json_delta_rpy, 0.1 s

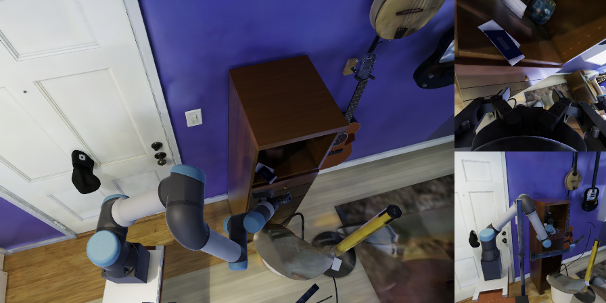R 701 279 27, 51 64 -57, 81 -14 57, 85. Camera 446 -258 1325, 1 51 -86, 100 -1 0

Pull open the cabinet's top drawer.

{"arm": {"position": {"x": 4.3, "y": 3.9, "z": -11.6}, "rotation": {"roll": -1.6, "pitch": -3.8, "yaw": 2.4}}}
